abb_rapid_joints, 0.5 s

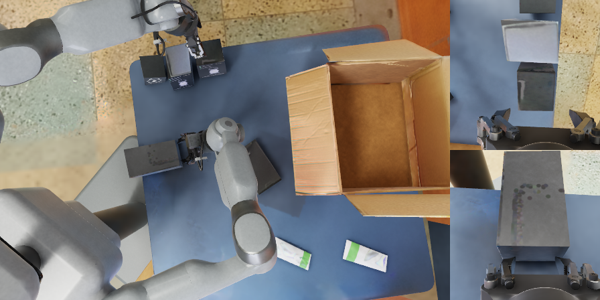R joints 23 61 -94 80 28 15 -58, 368 -36 37, -39 30 -87, 61 79 0, 61. L joints -59 -82 125 -64 58 -41 -26, 664 94 272, 19 -18 -97, 66 75 -1, 89. Camera 386 -208 1438, 6 4 -100, 63 -78 1
T_ROB_R: MoveAbsJ [23.4,61.2,-93.8,79.7,28.0,15.0,-58.3], vmax, fine, tool0;
T_ROB_R: g_MoveTo 60.6;
T_ROB_L: MoveAbsJ [-59.5,-82.1,125.4,-63.9,58.3,-41.1,-26.2], vmax, fine, tool0;
T_ROB_L: g_MoveTo 88.8;

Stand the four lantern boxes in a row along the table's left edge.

T_ROB_R: MoveAbsJ [24.2,61.9,-93.6,83.5,28.0,11.9,-57.3], vmax, fine, tool0;
T_ROB_R: g_MoveTo 59.7;
T_ROB_L: g_MoveTo 89.4;
